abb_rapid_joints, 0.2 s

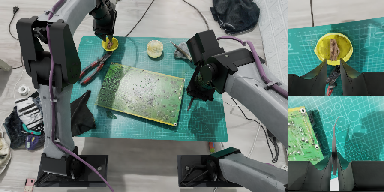R joints 18 76 52 -52 13 42, 230 -171 84, 30 -14 -94, -43 -90 0, 8. L joints -9 138 122 -57 0 -1, 500 148 42, 29 -4 -96, -15 -99 0, 22. Camera 15 -1 622, 37 0 -93, 0 -100 0
T_ROB_R: MoveAbsJ [18.4,75.6,52.0,-52.4,13.2,42.3], vmax, fine, tool0;
T_ROB_R: g_MoveTo 8.2;
T_ROB_L: MoveAbsJ [-9.3,138.1,122.4,-57.3,-0.1,-0.6], vmax, fine, tool0;
T_ROB_L: g_MoveTo 21.9;

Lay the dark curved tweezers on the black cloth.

T_ROB_R: MoveAbsJ [27.3,78.2,54.0,-52.4,13.9,43.9], vmax, fine, tool0;
T_ROB_R: g_MoveTo 0.0;
T_ROB_L: MoveAbsJ [-7.3,134.3,121.8,-59.3,0.4,1.4], vmax, fine, tool0;
T_ROB_L: g_MoveTo 21.4;
